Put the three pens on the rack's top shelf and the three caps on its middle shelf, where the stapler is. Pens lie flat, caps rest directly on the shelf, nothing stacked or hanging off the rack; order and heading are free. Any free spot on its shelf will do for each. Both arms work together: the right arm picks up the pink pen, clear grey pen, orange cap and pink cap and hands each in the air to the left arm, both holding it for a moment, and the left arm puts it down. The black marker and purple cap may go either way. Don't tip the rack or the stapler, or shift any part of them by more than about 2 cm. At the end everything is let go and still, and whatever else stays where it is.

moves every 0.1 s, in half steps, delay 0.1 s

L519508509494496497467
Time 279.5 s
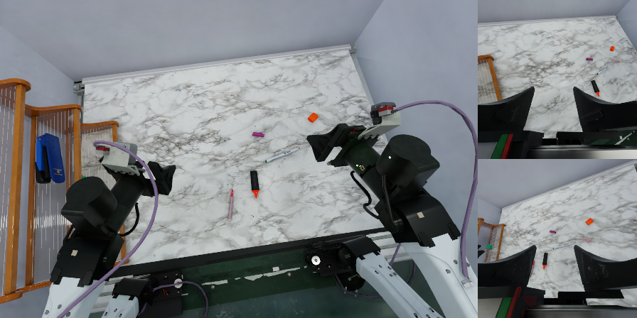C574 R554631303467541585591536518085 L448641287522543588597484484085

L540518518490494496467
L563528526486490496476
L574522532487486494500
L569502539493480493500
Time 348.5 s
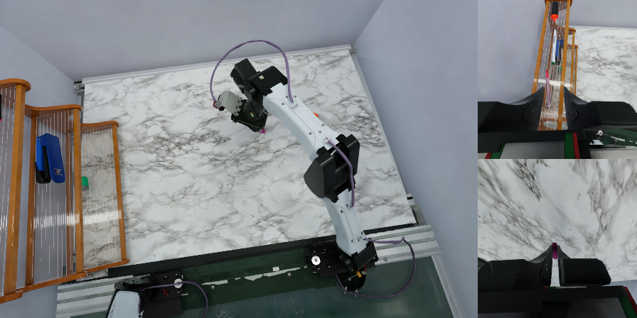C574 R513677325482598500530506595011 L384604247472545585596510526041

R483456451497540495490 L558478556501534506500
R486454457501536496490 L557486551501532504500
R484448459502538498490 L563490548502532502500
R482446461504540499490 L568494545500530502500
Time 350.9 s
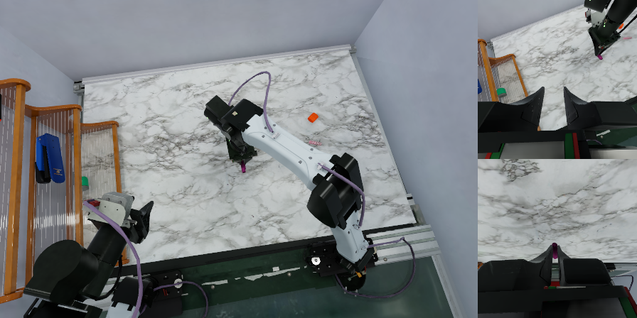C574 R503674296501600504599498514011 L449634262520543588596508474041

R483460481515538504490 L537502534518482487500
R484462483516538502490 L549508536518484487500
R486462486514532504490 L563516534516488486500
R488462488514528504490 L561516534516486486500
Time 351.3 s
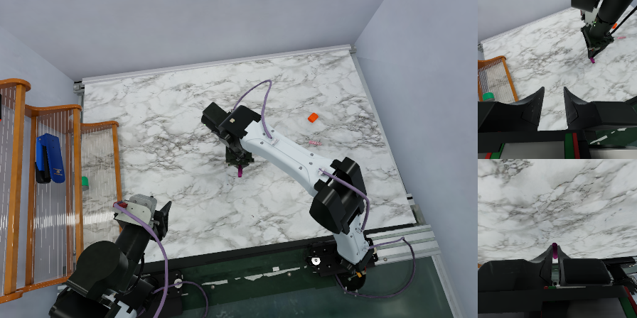C574 R501674293503600506600497498011 L456640264521541589596507474041

R491464491514524504490 L564514532517486484500
R495464493512516504490 L567512527519486483500
R494462497512510504490 L570510521519486481500
R494462499512504504490 L570510517522488479500
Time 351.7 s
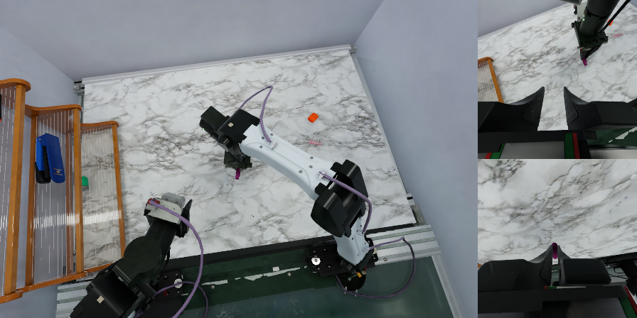C574 R500674292504600507599497488011 L468648266523540589596507472041

R496464499510502504490 L574508520520488479500
R496464499510500504490 L575504526520488477500
R496466499510500504490 L578502531520488477500
R498476500506500503490 L579508527518488476500
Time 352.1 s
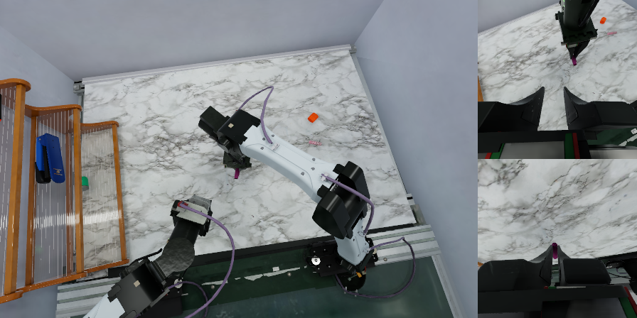C574 R500671292503599511599499487011 L480656267525537589595507470041

R500488500 L578512520518490476500
R502502500 L578512516518490475500
R502506500 L570512517518490475500
R502506500 L563508522516488474500
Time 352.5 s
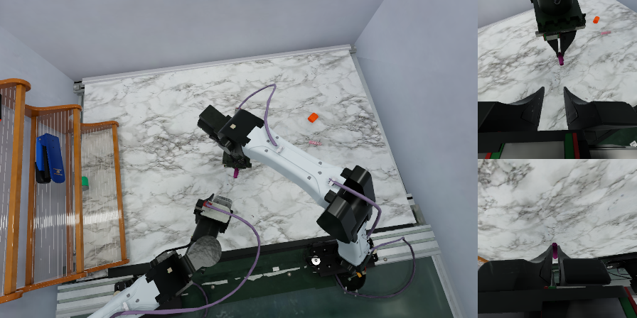C574 R499669292501599513599500487011 L491664268527535590595506469041

R502506500 L544496543514480478500
R502506500 L531486562513476482500
R502506500 L522468556513478484500
R502506500 L521458562513478482500
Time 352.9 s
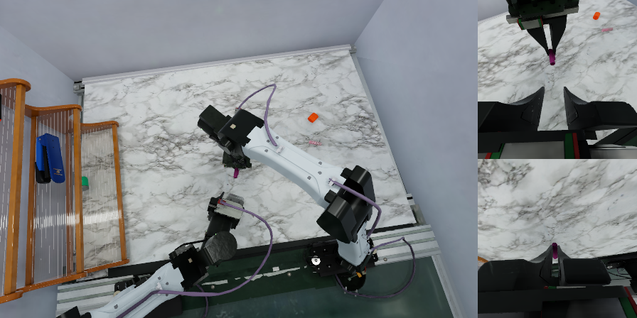C574 R499669292502599513599500487011 L496670272524534591596506472041

R500506502 L513462559511478483500
R500506502 L511472558508478487500
R498506500 L510478552508480489500
R498506502 L507478544508482489500
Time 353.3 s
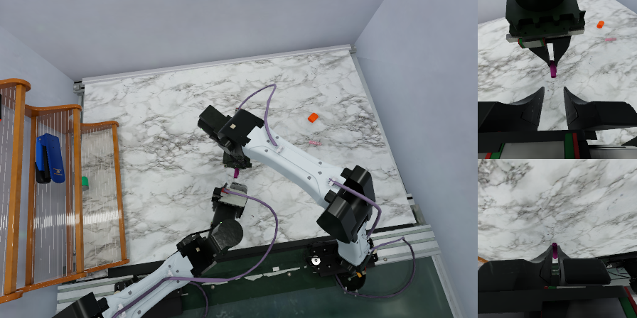C574 R500669292502599512599500487011 L497669279520533592597505477041

R498506500 L508478540508482489500
R498506500 L506476537508482489500
L508476538510484489500
L507478535510484489500
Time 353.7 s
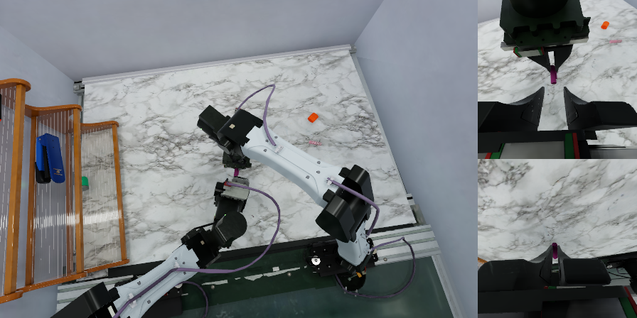C574 R499669292502599512599499487011 L498670282518534592598505480041

L505480535507484491500
L505476531509484491500
L506470525510486489500
L503472519510486489500
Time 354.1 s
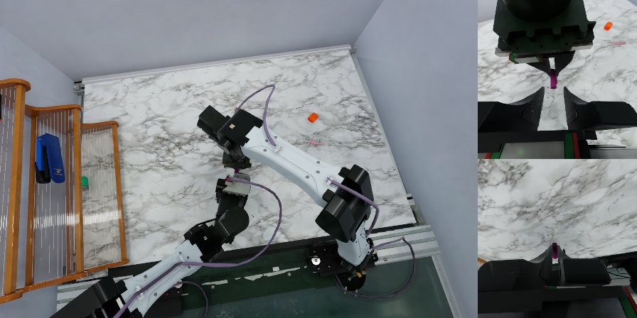C574 R499669292502599512599499487011 L498671284516534593598506481041

L501474516508488489500
L501474518508488489500
L503474517508488489500
L503476517507488491500
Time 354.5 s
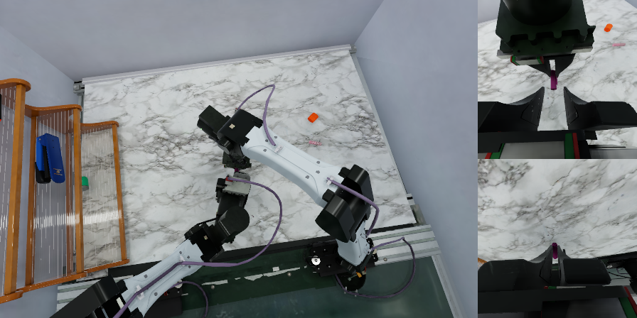C574 R499669292502599512599499487011 L499670285515533593598504483041

L502482512507492493500
L499492506505496497500
hold
hold
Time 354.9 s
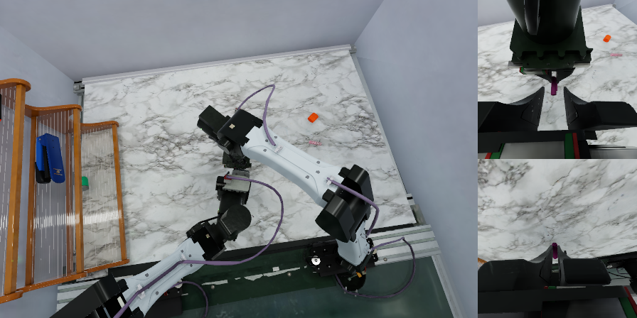C574 R499669292502599512599499487011 L499667287512529595599501487041

L499506496
L499506496
L499506496
L499506496
L499506496
L499506496
L499506496
L499506496
L499506496
L499506496
L500506498
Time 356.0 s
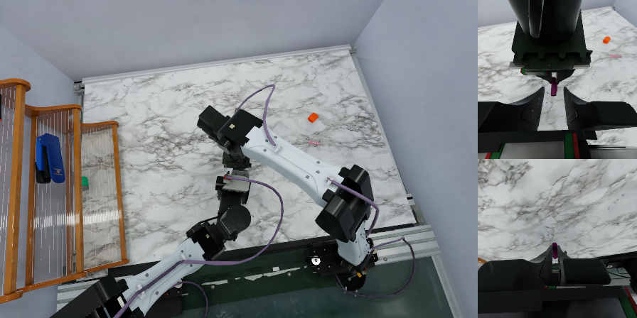C574 R499669292502599512599499487011 L499667287512529595599501487041

L500504498
hold
hold
L502502498498500500460
L502502498498500500460
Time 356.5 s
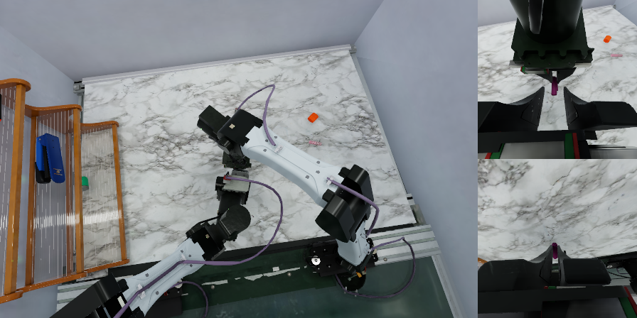C574 R499669292502599512599499487011 L499667287512529595599501487027

L502502498498500500474
L500502500500500502490
L500502500500500502490
L500502500500500502490
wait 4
R502500500500500498527
R502500500500500498527
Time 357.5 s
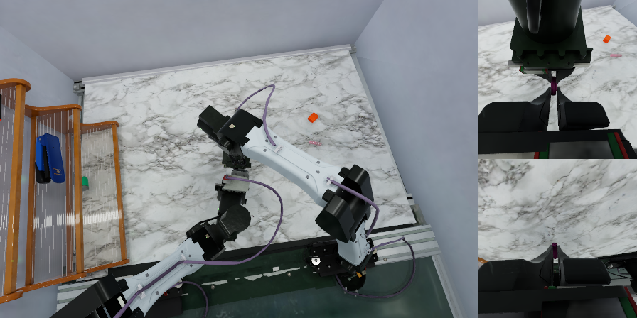C574 R499669292502599512599500487012 L499667287512529595599501487011

R502500500500500498525
L502494502
L502488502
L502488502
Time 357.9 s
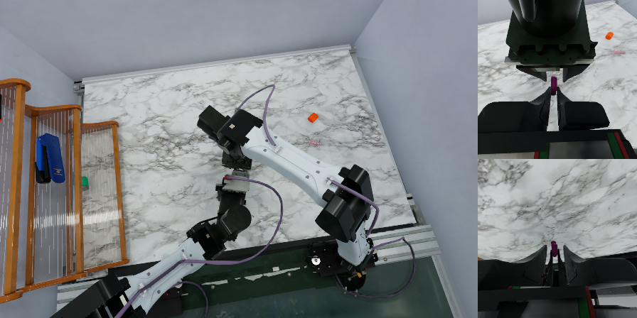C574 R499669292502599511599499487037 L498669286512530595599503487011

L502490502
R504488515504502503500 L500490486
R506478525507506507500 L499490469
R513464545511510510500 L490484446
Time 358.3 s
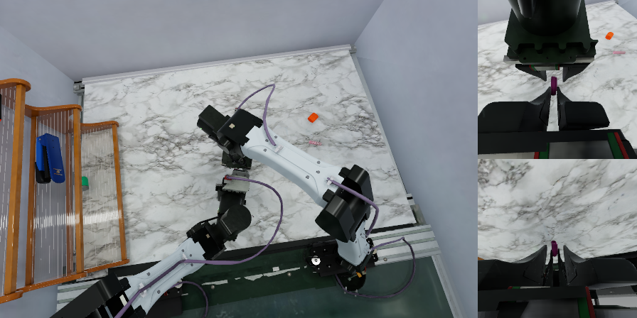C574 R499669292502599512599500487037 L499669286512530595599503487011

R521452560512516512500 L484478425
R527448563514516514500 L454470434501486496490
R530452555512516512500 L427468452501474494490
R530460539509512509500 L404474469501466496490
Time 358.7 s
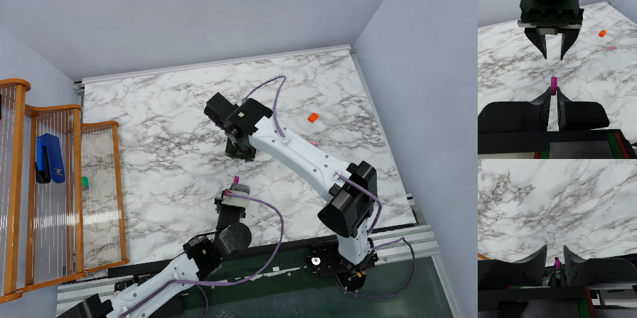C574 R503666300500599515598503479037 L497663276512528595599502487011

R526462526509502507500 L392486479500462498490
R524464518509492506500 L387492486500460500490
R524464514507484505500 L384492492502458500490
R519468509507486505500 L405500497500466502490
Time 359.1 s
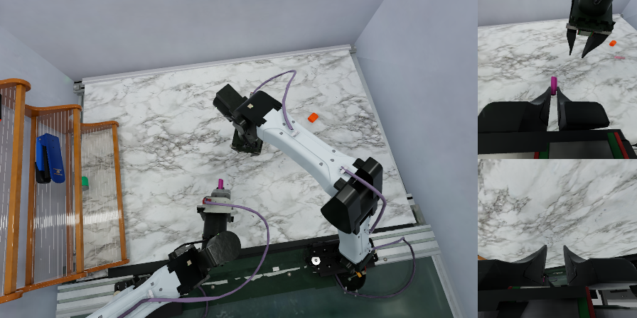C574 R506666303500599515598503480037 L484659274498526596600500502011

R529474511506480503500 L403498497500466502490
R538480514506474503500 L403496499500466502490
R546482515506468501500 L389492499502462500490
R536482514505474505500 L409496498502468500490
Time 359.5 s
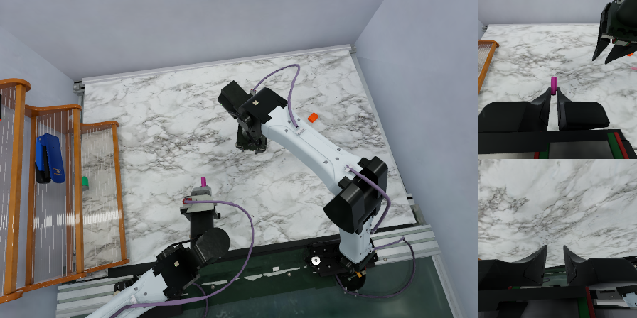C574 R511666305502599515599500490037 L472656275484525596599499516011

R532480513505472505500 L408496496502468502490
R530482513505468505500 L406498493500468502490
R536484514505464505500 L392494493500462502490
R529484511505472507500 L412498492500470502490
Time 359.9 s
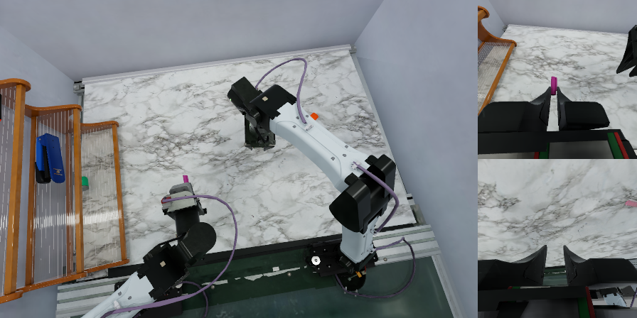C574 R517667307502599515600497503037 L460652276471524593595498530011

R530484513505470507500 L412498490500470502490
R530484513505468507500 L410500492500468502490
R534486514505462507500 L394494493500462502490
R527484510505472507500 L416498493500470500490
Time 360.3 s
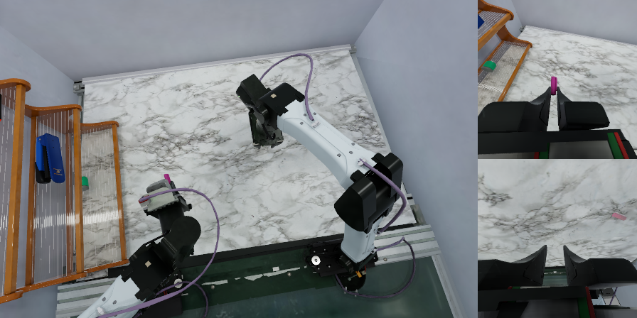C574 R523668309502599514598496517037 L448650276458522588590497543011

R527482510505470507500 L418496491500472502490
R528484513507468507500 L418494491500472500490
R535486512505462507500 L402488491500466500490
R529484511505472507500 L424492492500474500490
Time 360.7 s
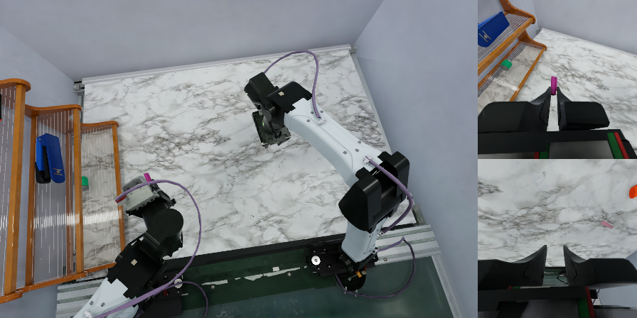C574 R529669310502599513595494531037 L436647276446522581582495556011

R528484513507470509500 L428490493500474500490
R528486513507468507500 L428486497500474500490
R535488512507462507500 L410478496500468500490
R524486512507472507500 L434478498500478500490
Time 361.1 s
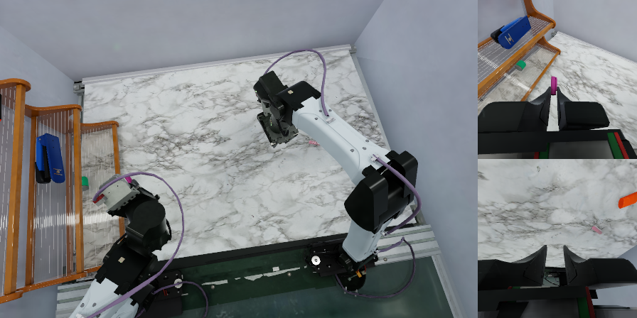C574 R534670312501599513589493544037 L423646275433521571572495569011

R524486512507470507500 L439474503502480498490
R526488512507468507500 L437474504502480498490
R532490513507462507500 L416470505504472499490
R527488510507472509500 L437476504502480498490
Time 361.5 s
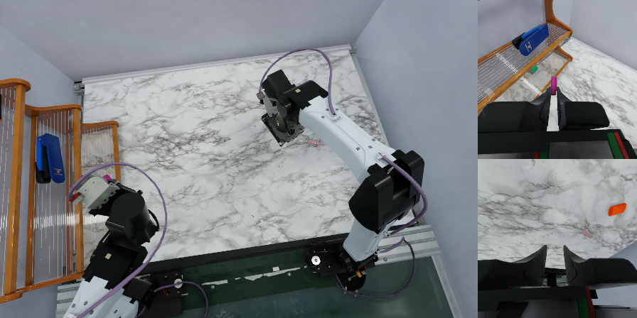C574 R540671314501599512582492556037 L412643274424521561562495578011

R526486512509470509500 L441480501502482498490
R526486512509466507500 L438482496504480499490
R530490513509462507500 L419480489504472499490
R536490516509460506500 L412488480502470498490
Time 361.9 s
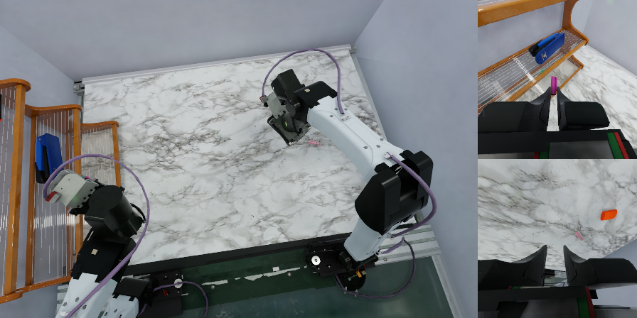C574 R546671315501599513573491567037 L401642272416521550551495586011

R538492516509458506500 L417496473500470498490
R536492516509458507500 L424502470500472498490
R540494516509452506500 L436512472496476499490
R544494517509446506500 L445520475494478499490
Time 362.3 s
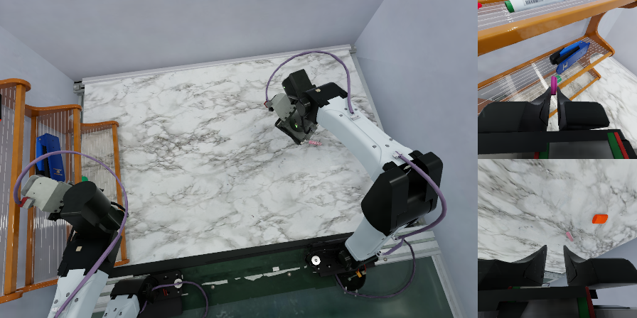C574 R553673317500599512560490580037 L388643266409522534535497594011

R548496518510442504500 L466514486496488499490
R550496518512438504500 L482510497498494498490
R540512516507444505500 L494502501
R528522515503452507500 L495500503
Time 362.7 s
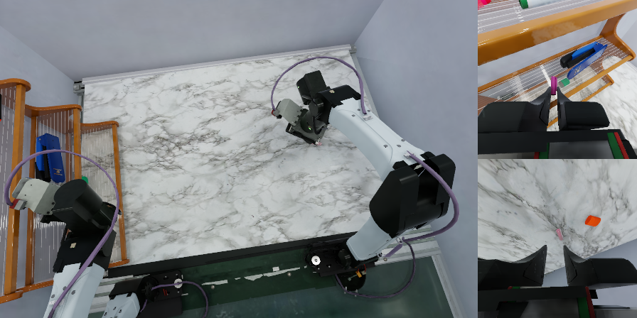C574 R563675318500599512538489592037 L384645264407523529530500596011

R516528515501460506500 L495500503
R504528511499470506500 L495500503
R497536504495480507500 L495500503
R494540497493488507500 L497498504
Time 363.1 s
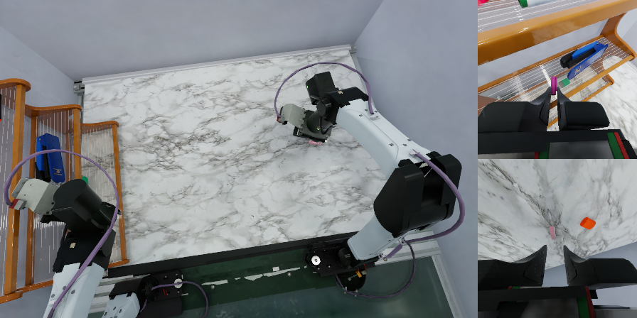C574 R566677321499599512523489597037 L384645264407524529530500596011

R493540495491494507500 L499496504
R493536495493496507500 L499496504
R493534495493498507500 L500494502
R490530496493500507500 L500494502
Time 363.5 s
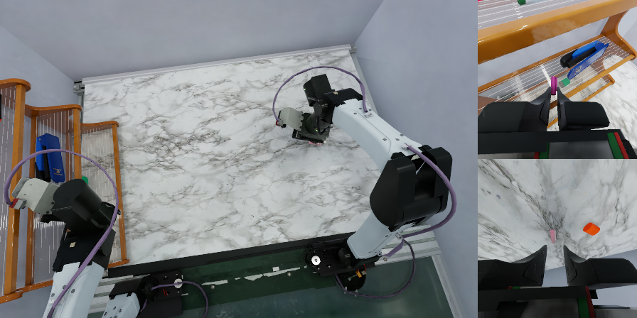C574 R566681321499600508520492598037 L384645264407524529530501595011

R492530497495500507500 L500494502
R492522499496500510500 L500496502
R490512500498500510500
R490508500500500510500
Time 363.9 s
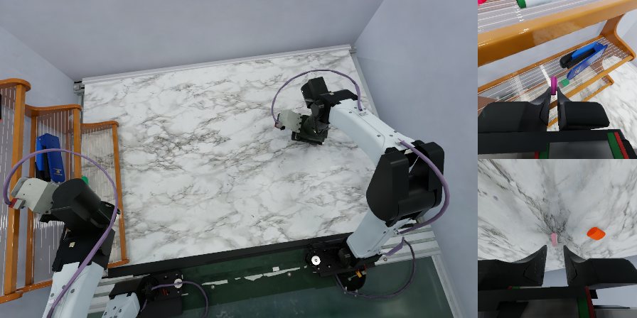C574 R566684320500600505520495598037 L384645264407524529530500595011

R490508500500500510500
R490508500501502508500
R490508498501502508500
R492508499499502508500
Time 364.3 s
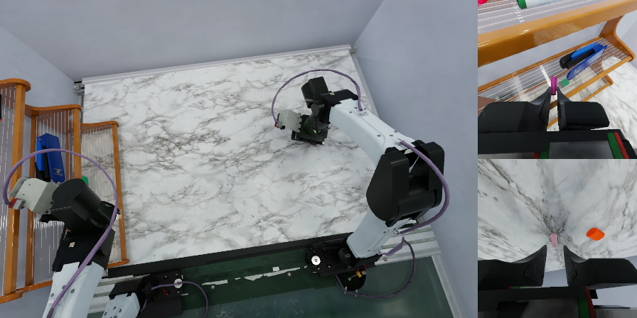C574 R566684321498600506520494598037 L384645265407524529530499595011

R495506495499500506500
R499506494
R501506492
R501502496
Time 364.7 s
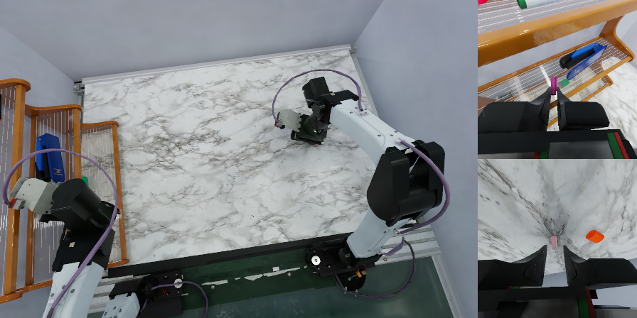C574 R565685320496600505520496598037 L384645265407524529530499595011

hold
R500496502
R500496500
R500496500
R502496500
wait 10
R500506500496500499500 L500504498
R500516500492500497500 L500508498498500500490
R500522500490500496500 L500510498496500499490
R500522502490500496500 L500512498
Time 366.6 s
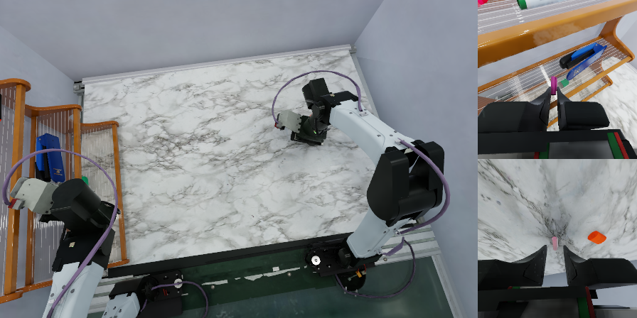C574 R565686320496600505520496598037 L384645265407524529530499595011

R497526504492500497500 L500514498
R497526504492500497500 L500516498494500499490
R497526504494500497500 L500516498494500499490
R497530506494500497500 L501518496494500499490
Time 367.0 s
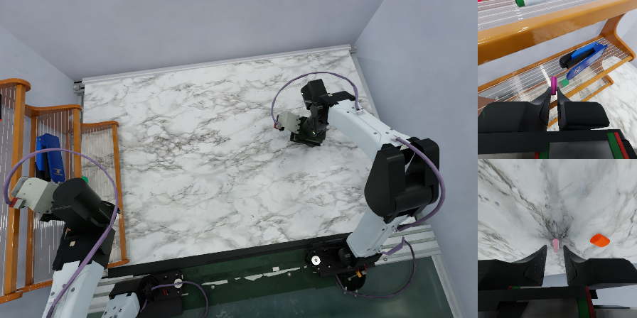C574 R565688319497600502520499598037 L384645265407524529530500595011

R497526508 L501516496494500499490
R497522508 L501514496
R496518510 L501514496
R496514510 L501514496
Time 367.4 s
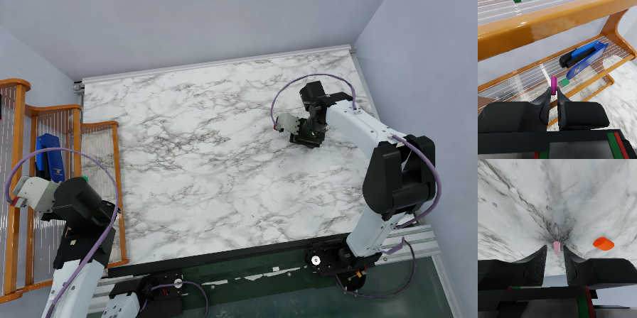C574 R566690319497600500520500598037 L384646265407525529530501595011

R496514510 L501512496
R496514510 L501512496
R496512510 L501512494
R497506508 L501510494
R497502504 L501510494
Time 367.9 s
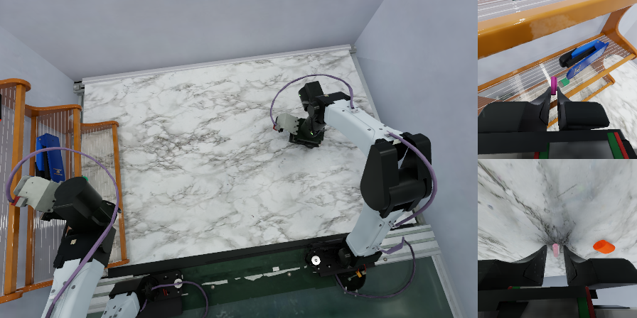C574 R565691320498600500520501598037 L384646265407525528530501595011

L501506496
hold
hold
hold
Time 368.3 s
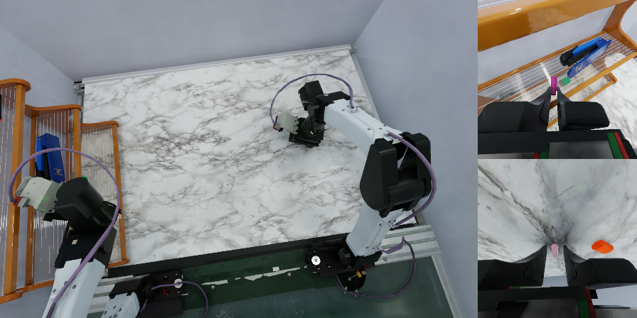C574 R565691320498600500520501598037 L384647264407525528530502595011

R498502498498500500462 L500500500500500500530
R500502498498500500462 L500500500500500500530
R500502498498502502476 L500500500500500500527
R501502494498502502489
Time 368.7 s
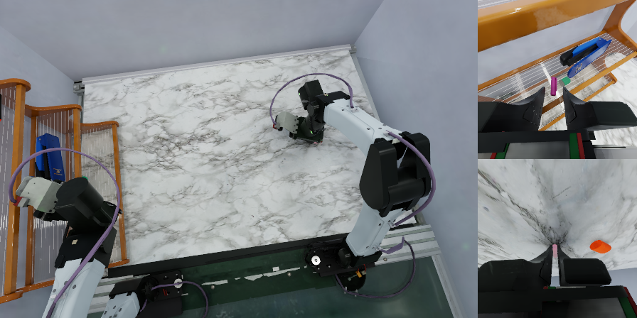C574 R565691321498600501520499598011 L384647264407525528530502595039

R499502494498500502489
R497502493498500502489
R497502493
R495478495 L511488496
R491452494 L524474492
R479426491498508502490 L534466489
R469406489500514500490 L540458490
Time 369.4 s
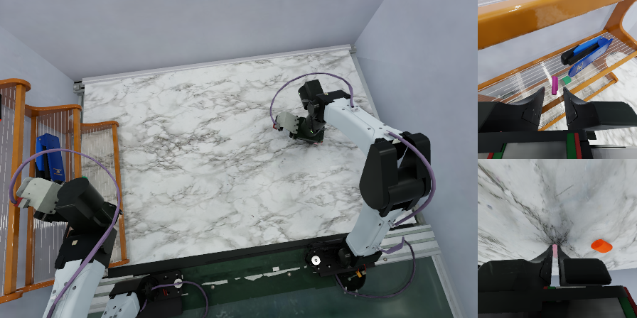C574 R565689321498600499520501598011 L386647263408526528530503595039

R466406486502516500490 L535458493
R455422477502526500490 L547462507508508501500
R451438474502538500490 L562464520512518502500
R459448479504536501490 L559466523514520502500
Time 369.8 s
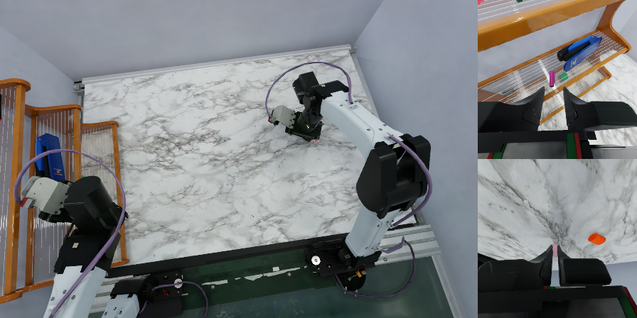C574 R559682319499600497529503596011 L393643265409526534535501594039

R452452482506542501490 L564470528516526501500
R446458481506546499490 L568480531518530501500
R456462485506540499490 L556484527516526501500
R452466484506540499490 L566496517512530500500
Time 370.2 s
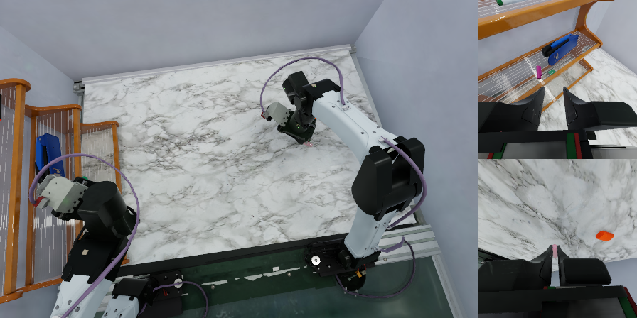C574 R551678316498600498546503589011 L403641269416523549549494587039

R452470482504544499490 L574500508506532501500
R460474486504540499490 L572504505504532501500
R450476484505542497490 L579508498502536502500
R446480481503544496490 L577514490500536502500
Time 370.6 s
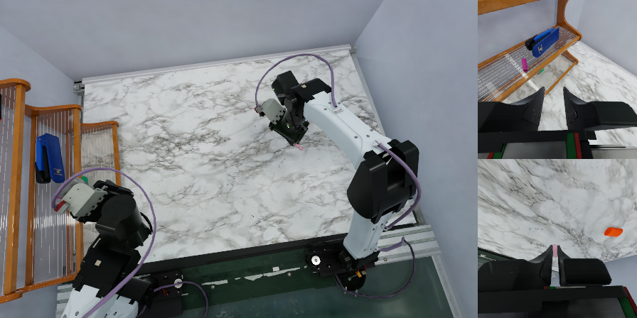C574 R544676313497600499560503580011 L413642270425521562562491578039

R454484483501540496490 L567514488497532504500
R451484480503542496490 L573514487497534504500
R451484478503546496490 L573518487497534506500
R458484483503540496490 L563522486495530505500
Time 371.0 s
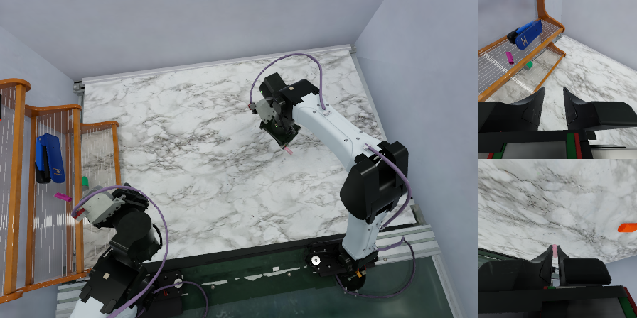C574 R535675310498600498574503567011 L425644269438521576576490565039

R452484482505542497490 L569522487495532505500
R449484480505544495490 L569518487497532506500
R456486483505540495490 L563516488497530506500
R451484480505542495490 L571518485497534506500
